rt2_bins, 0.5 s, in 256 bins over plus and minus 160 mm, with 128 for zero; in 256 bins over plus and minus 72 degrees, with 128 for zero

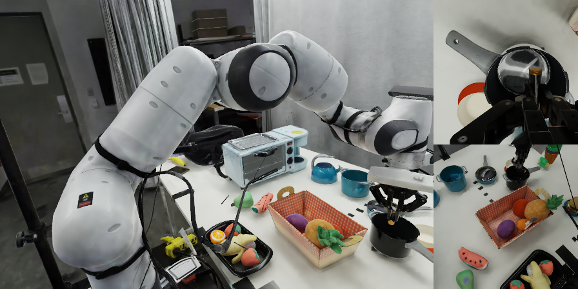R 711 -121 126, -1 1 -100, -33 94 2, 13. Camera 34 -410 614, 41 85 -33, 87 -47 -13

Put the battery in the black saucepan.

0 128 128 86 128 128 128 255
